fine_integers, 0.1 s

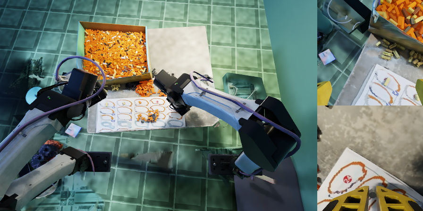R 244 -84 38, 9 -12 -99, -77 -64 1, 7. L 247 286 130, 42 28 -86, 55 -83 0, 94. Camera 60 -4 725, 25 2 -97, 2 -100 -1
24421,-8360,3757,27734,-13024,2006,748,24668,28586,12960,-27666,-8316,-7547,9382

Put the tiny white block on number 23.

24524,-7876,3864,27808,-12962,2117,234,24691,28565,12972,-27669,-8316,-7557,9424
